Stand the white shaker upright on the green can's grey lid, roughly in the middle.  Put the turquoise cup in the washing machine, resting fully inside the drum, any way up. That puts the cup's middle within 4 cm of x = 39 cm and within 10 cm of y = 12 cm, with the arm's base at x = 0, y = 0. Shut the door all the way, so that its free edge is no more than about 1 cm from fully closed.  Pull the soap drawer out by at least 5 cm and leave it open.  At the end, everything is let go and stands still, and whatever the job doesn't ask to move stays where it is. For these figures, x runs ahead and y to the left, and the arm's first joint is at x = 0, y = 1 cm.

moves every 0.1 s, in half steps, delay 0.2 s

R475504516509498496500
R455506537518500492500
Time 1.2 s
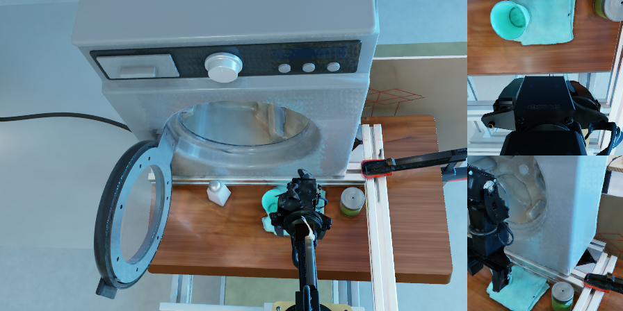C566 R501709300493599489401495511050

R449508541520496493500
R449510541519496494500
R443508547522498493500
R448508542519498494500
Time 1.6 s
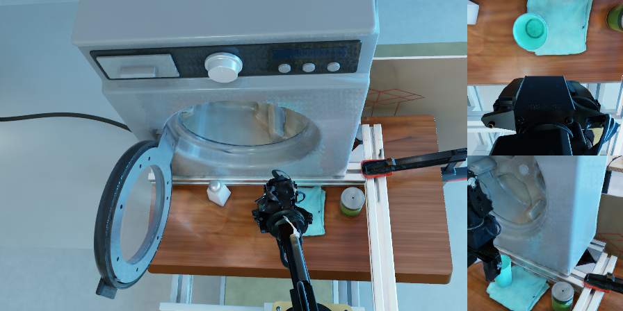C566 R493710304497600498400497509050

R445508543521498495500
R441510546523498494500
R443510542521496495500
R444510540520498497500
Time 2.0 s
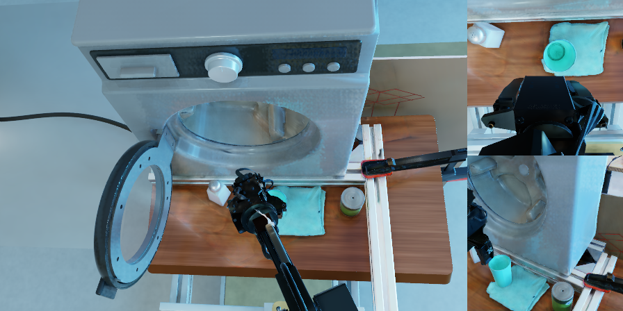C566 R481712313501599515400500507050

R443510542522498498500
R445510539521496500500
R466506525513498500500
R472504523511500501500
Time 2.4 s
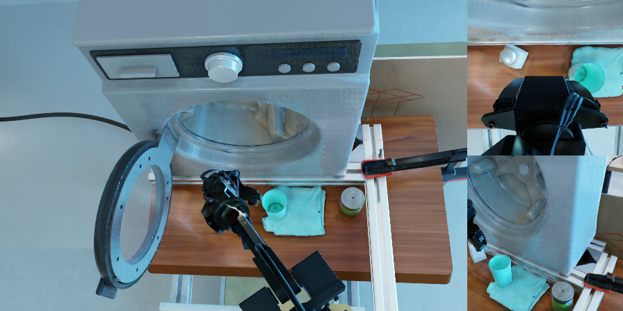C566 R472714320503596526400502506050

R471504525511502501500
R471506525511500501500
R478504520508500502500
R482502517508500502500
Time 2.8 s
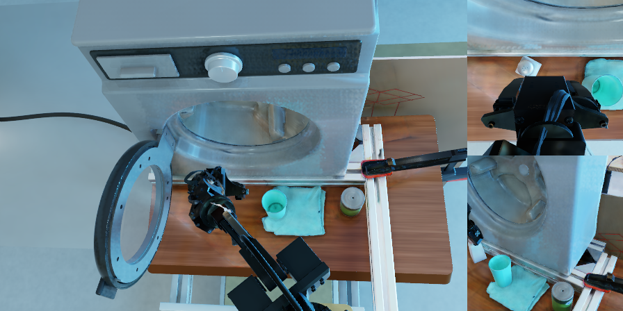C566 R466715323503594533400502505050

R483502516508500502500
R483502516508500502500
R484502517506502501500
R483502516506502501500
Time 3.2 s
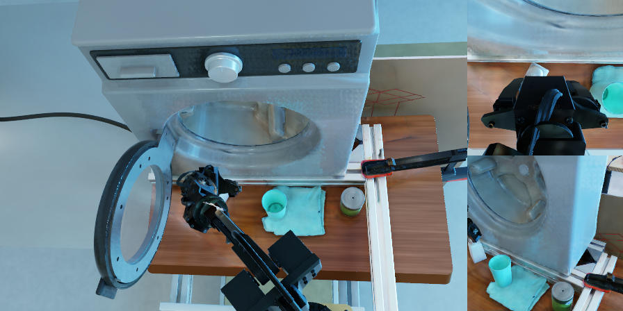C566 R463715325503593537400501504050

R486504513
R493502510
R497500510
R495498509
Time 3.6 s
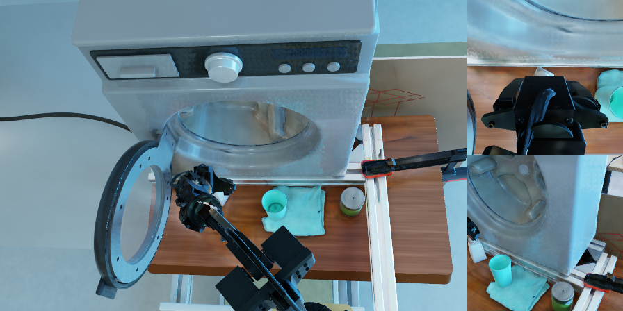C566 R461716327503592539400502504050

R495498509
R496498507
R500500504
hold
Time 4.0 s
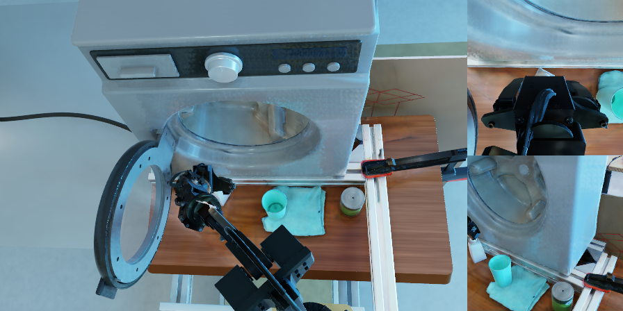C566 R461716327503592540400501504050

hold
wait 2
R501516503
R503536504
R505544503
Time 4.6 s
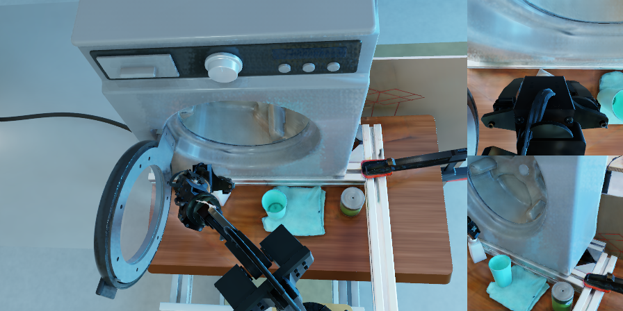C566 R460716328502591541400500504050

R507538499
R507530499
R507520499
R508518498
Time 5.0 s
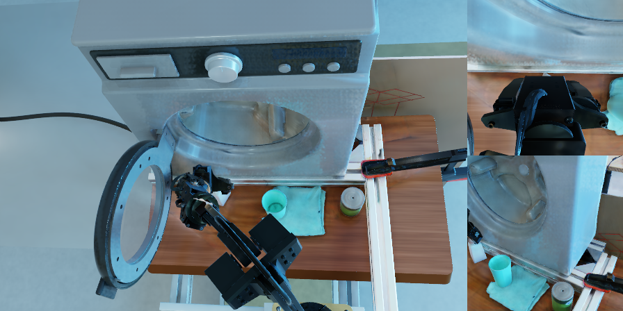C566 R459722330500591542400499503050

R509518500
R510520498
R510520498497502496500
R510518498
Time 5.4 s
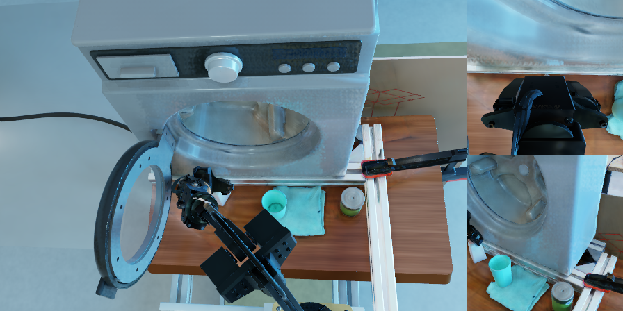C566 R458724330500590543400499503050

R510518498
R508512498496502498494
R508506498496502498494
R510502498498502499487
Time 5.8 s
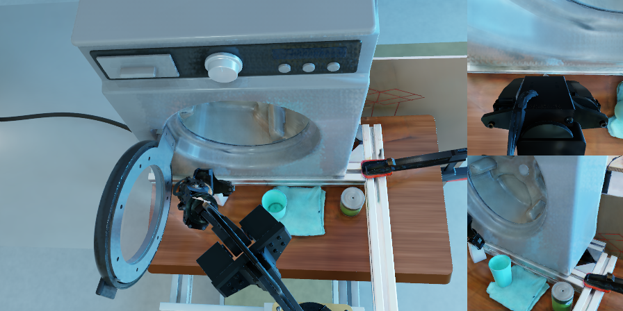C566 R459727330501591542400500503049

R508504498498502499487
R507502499498502499487
R507502499498502499487
R507502499498502499487
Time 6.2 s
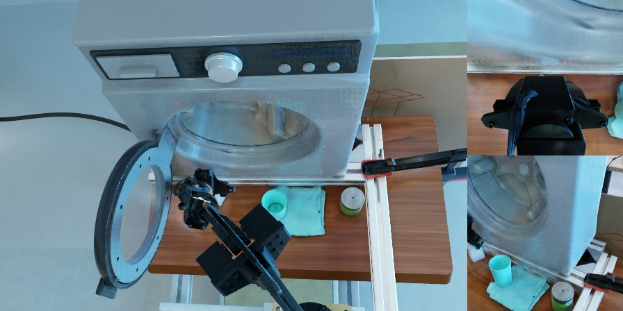C566 R459728330501591542400500504036

R505502498498500499487
R505502498498500499494
R503502499500502500494
R503500499500500500494
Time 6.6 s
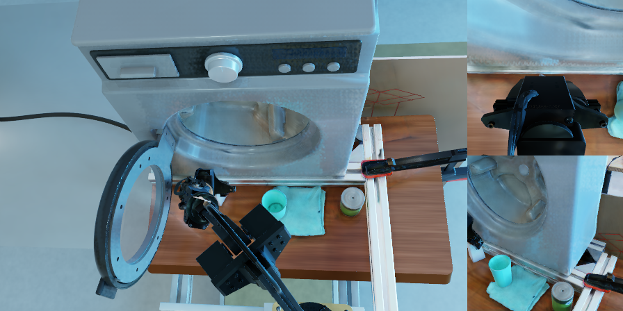C566 R459728330501591542400500504035

R503500499500500500504
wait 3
R512462486
R524422472498502499500
R543402471500506500500
R548400478504506505500
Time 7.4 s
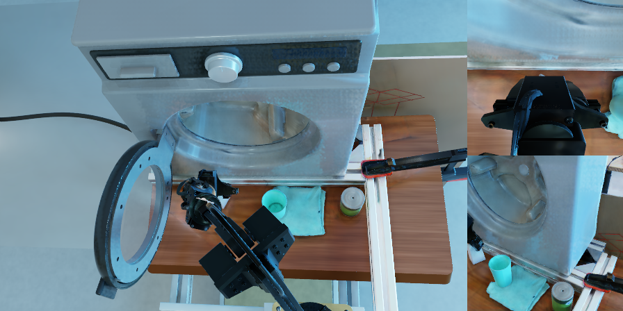C566 R462725328502592539400501504035

R567414481504510502500
R576422484504510502500
R576440489503510504500
R570456492503510504500
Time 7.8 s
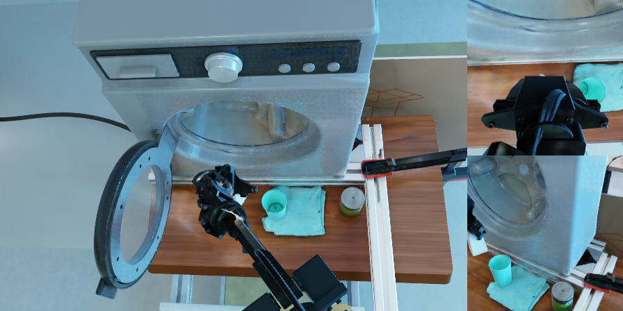C566 R474708323504592539400501509035

R566466495502512501500
R566474495502512501500
R568480491502512501500
R571484490502512501500
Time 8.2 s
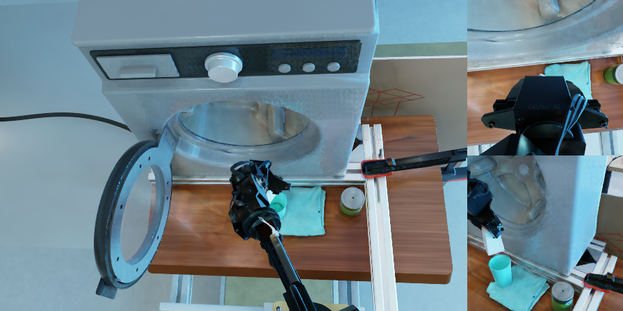C566 R490700322507592540401500517035

R572490493502514501500
R572494493502514501500
R571496495502514501500
R570502497504514502500
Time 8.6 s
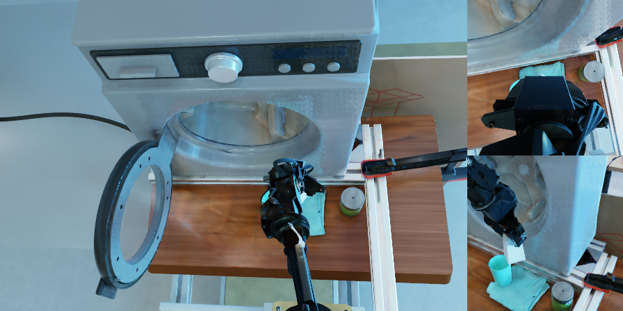C566 R505700320510592537403501525035

R568508500506512501500
R561512501504512502500
R540508501502508501500
R528514508500504500500
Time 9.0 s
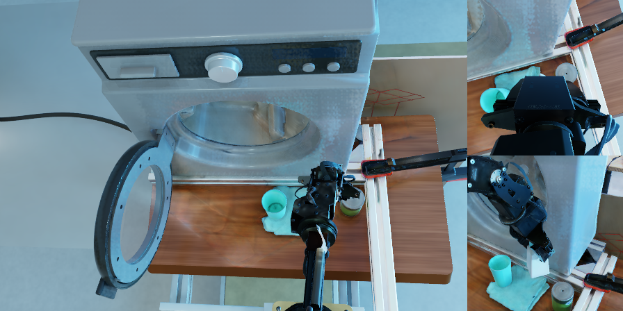C566 R519701319513591538406499533035

R521518511503502499500
R518520509
R513514509500502500500
R511512508
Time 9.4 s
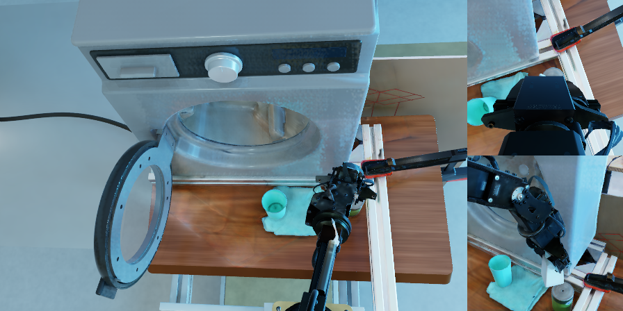C566 R524704319514591538407500536035

R510510510
R509508509
R509508509503500499500
R509506509
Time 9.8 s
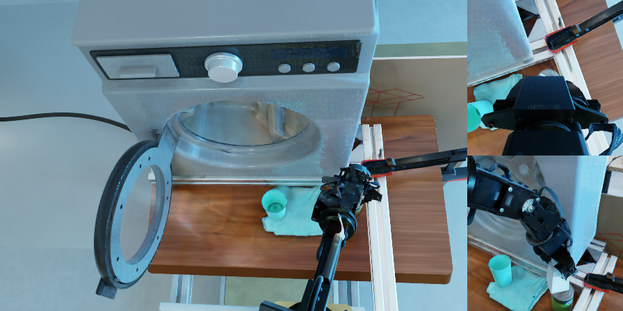C566 R527708320515592537407500537035

R504504509
R501502507
R499498506
R499498506
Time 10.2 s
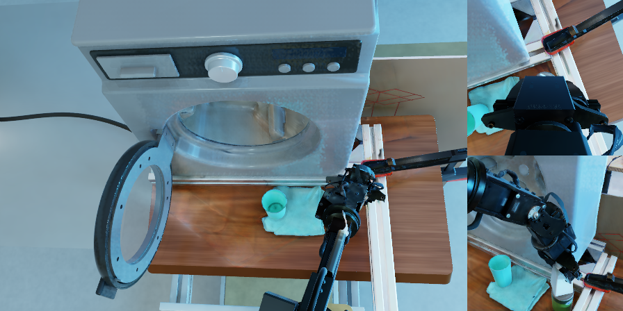C566 R528709320515592537407500538035

R499498506
R498496508
R499496506
R498498504
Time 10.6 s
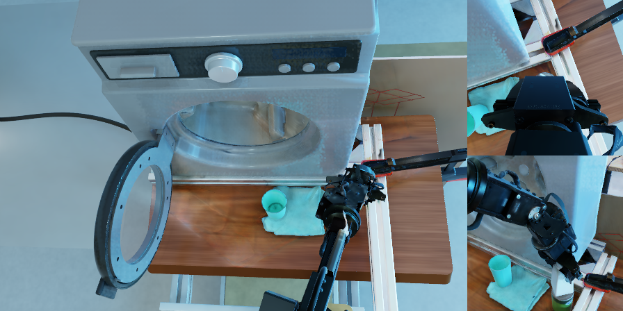C566 R528709320515592537407500538035

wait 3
R501506503
R500514500
R501514498
R500512500
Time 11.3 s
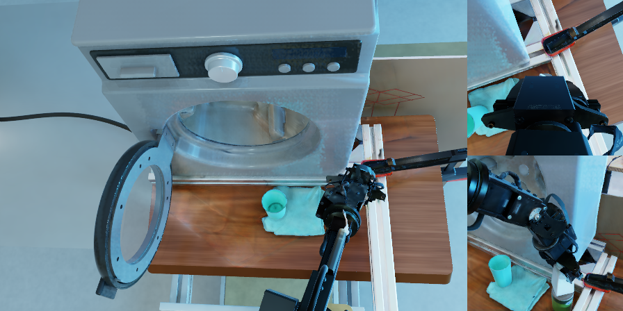C566 R528710321515591538407500538035

R501516498
R500516496
R498510495499502502515
R499506497499502502515
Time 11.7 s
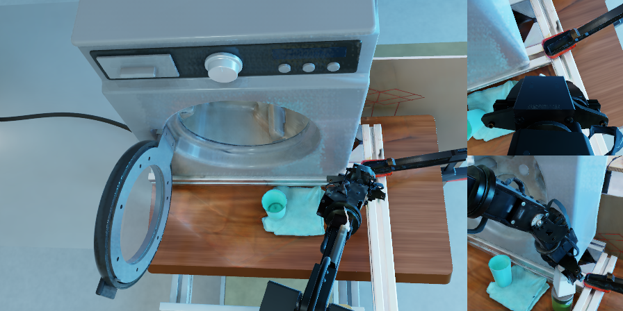C566 R529712322515591539407500537035

R499504497497500501511
R500502496
R499502497
hold
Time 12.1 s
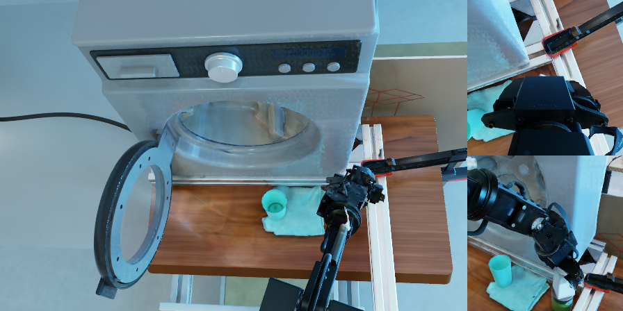C566 R528712322515591539407499538049

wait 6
R489462492503496499500
R476426485504492497500
R456420485510482494500
R439436488515474492500
R427468488515468492500
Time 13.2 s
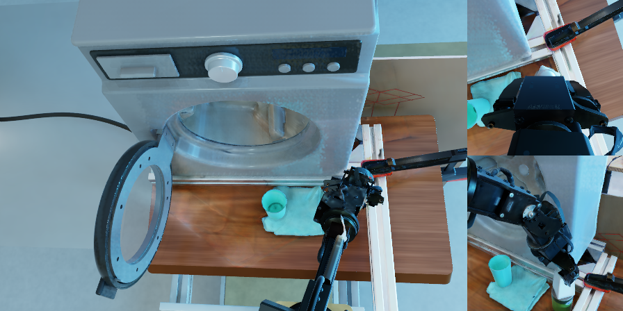C566 R525704318514591539405500533049

R423492486514466494500
R423512491514464496494
R427518497515462497494
R427528497514462496492
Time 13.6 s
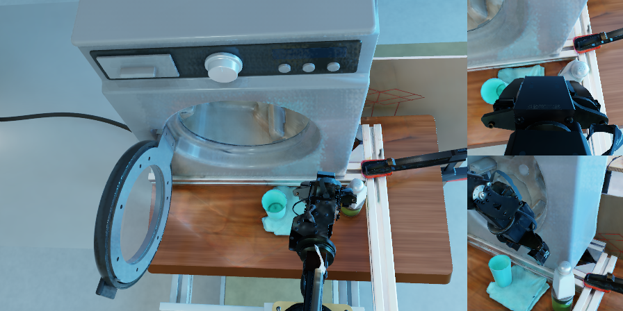C566 R512701317508587548401501514048

R429532496514464499500
R455522494507476499500
R462522495504480500500
R458524498507478499500
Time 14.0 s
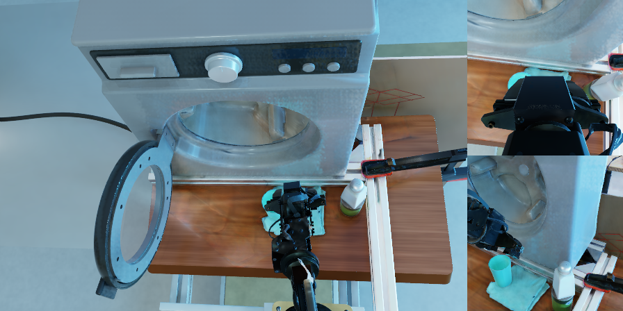C566 R499705317498581558400503492040

R455528494505476498500
R473518495503484499500
R478514495502488501500
R477512497503488499500
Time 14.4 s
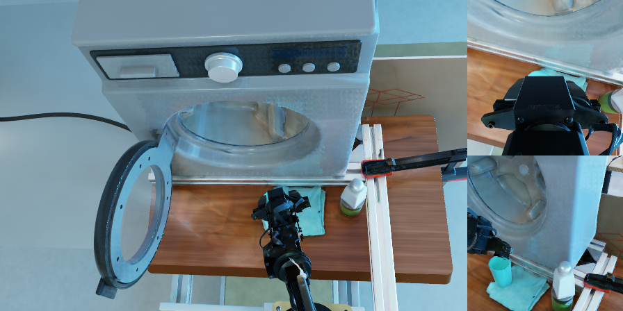C566 R492710316490579560402504478040

R475514496503486499500
R480512496503488499500
R483510498503490499500
R483510498503490499500
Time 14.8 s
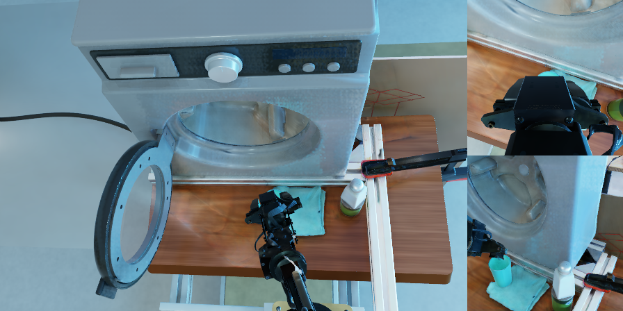C566 R488712316486578561404505472040

R484510496502492501500
R484510496502492501500
R488506496501492498500
R494506494
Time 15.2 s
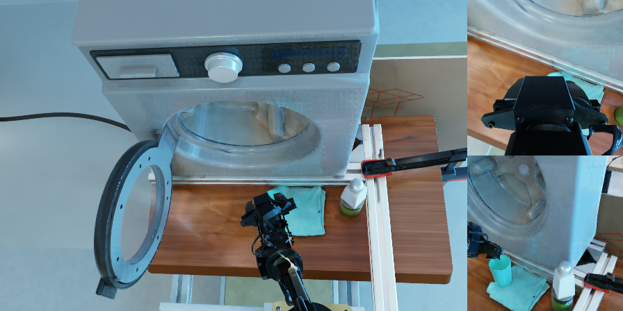C566 R486713316483577562405505468040

R496502498
hold
hold
hold
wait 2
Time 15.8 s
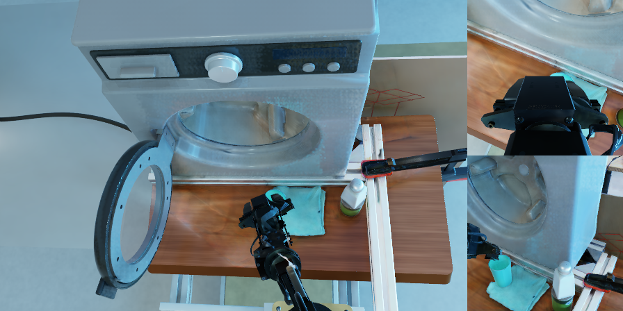C566 R485714316482577561406505466040

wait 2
R498512504
R494522511
R497528510
R495524509
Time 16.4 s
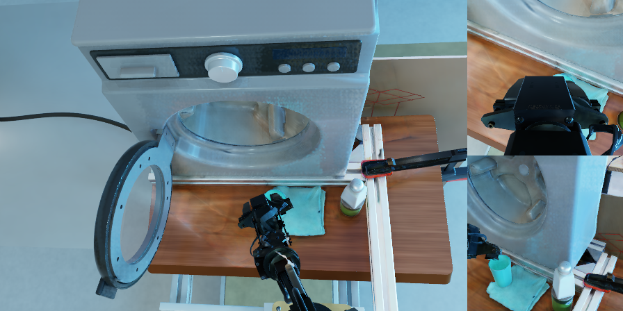C566 R484715317482576562406506465040

R497518510
R496508507
R498506508502500501500
R498508508
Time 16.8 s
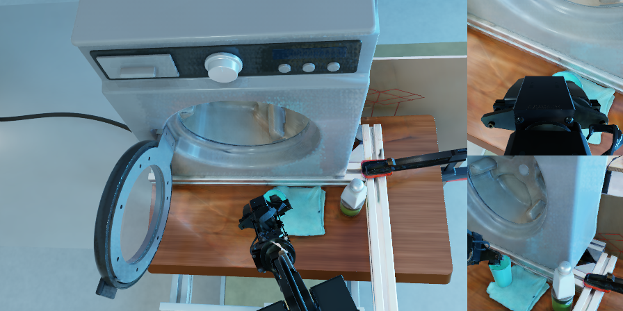C566 R484720317482578561407507464040

R497512510
R497512510
R498506508
R500502504499502502494
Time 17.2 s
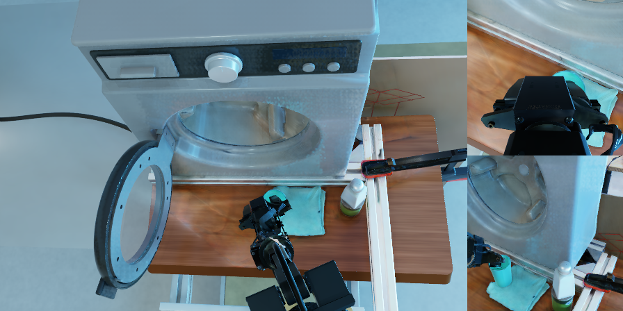C566 R484723318482578560407507463040

R500498504501502503494
R500498504502500501487
R499498506502502501487
R500498504502502501487
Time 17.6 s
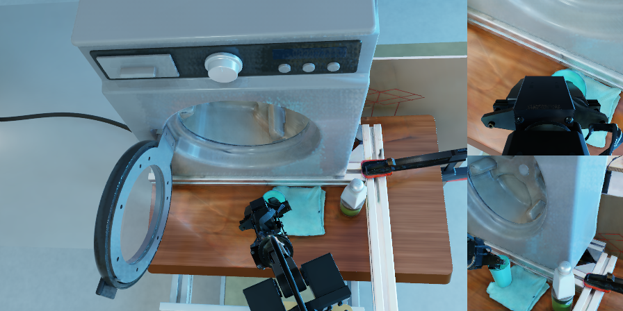C566 R483724318482578560407507463032

R500498504502502501487
R500498504500502500488
R501498503500502500491
R499500502500500500493
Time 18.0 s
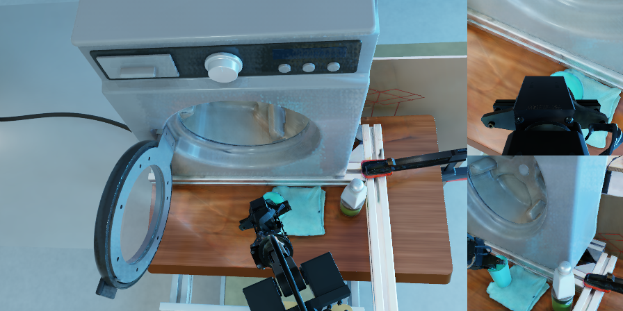C566 R484724318482578560407506464013

R500500500500500500495
R500500500500500500495
R500500500500500500504
hold
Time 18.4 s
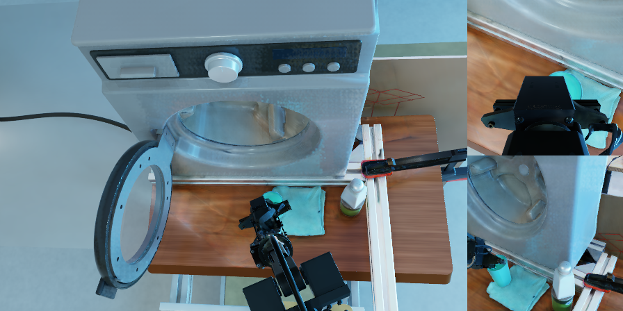C566 R483723318482578561407506464010

hold
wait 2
R495464497500498500500
R489428492499496502500
R480402507504496505500
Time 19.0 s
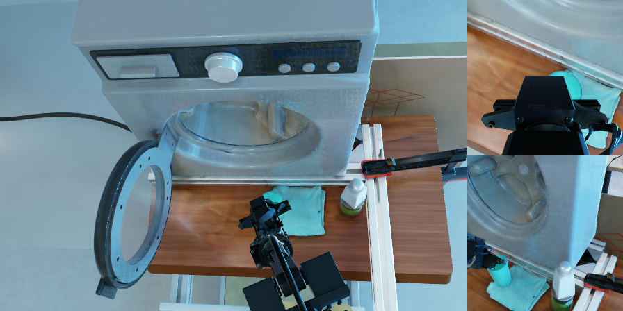C566 R484723318482578559407506465010

R476400523507498504500
R477408542
R477414556504502502500
R481432565
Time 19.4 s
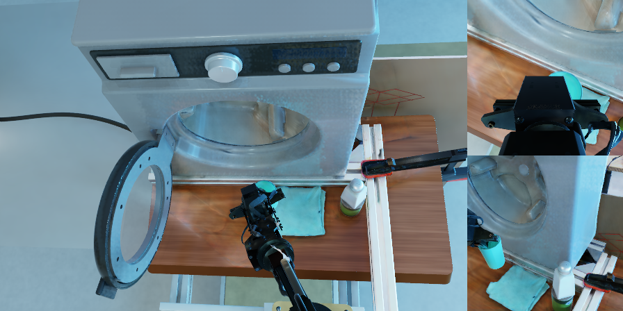C566 R480705321481579559407504464010

R487452566502506501500
R494472558498508499500
R498486563498506499500
R501494571498506499500
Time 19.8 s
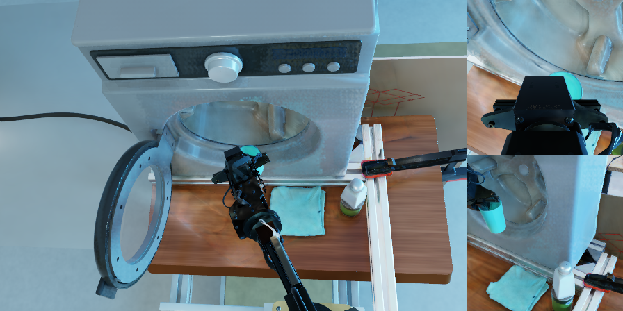C566 R475694333480577561406504465010

R504500565498508499500
R502510556498506499500
R504516548498506499500
R505518541
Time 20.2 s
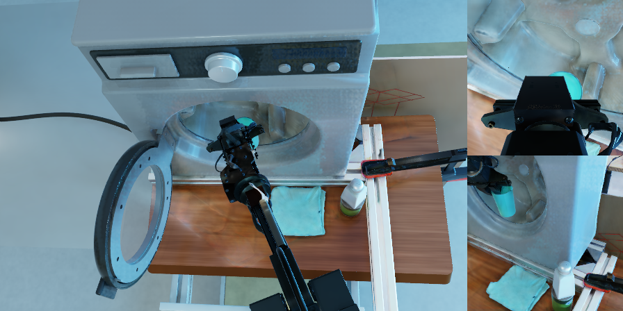C566 R474692345482576562405503468010

R504514534
R506510523
R506510519500504500500
R504512514
